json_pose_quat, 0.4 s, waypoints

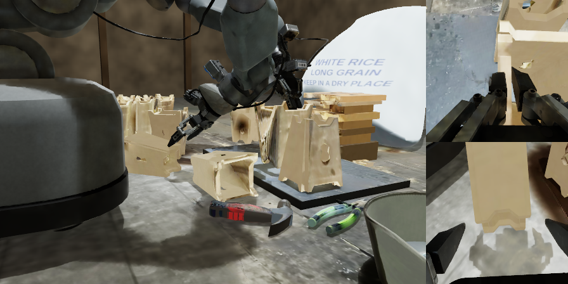R 225 83 93, -45 57 -68, 78 62 0, 97. L 511 -71 172, -3 -59 -80, -100 -5 7, 9. Camera -80 -835 298, 40 89 -21, 91 -41 0
{"right": {"position": [0.225, 0.083, 0.093], "rotation": [0.359, -0.398, -0.826, -0.174], "gripper": 0.097}, "left": {"position": [0.511, -0.071, 0.172], "rotation": [0.238, 0.695, -0.647, 0.203], "gripper": 0.009}}

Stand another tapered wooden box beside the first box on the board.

{"left": {"position": [0.511, -0.101, 0.160], "rotation": [0.245, 0.677, -0.668, 0.191], "gripper": 0.000}}
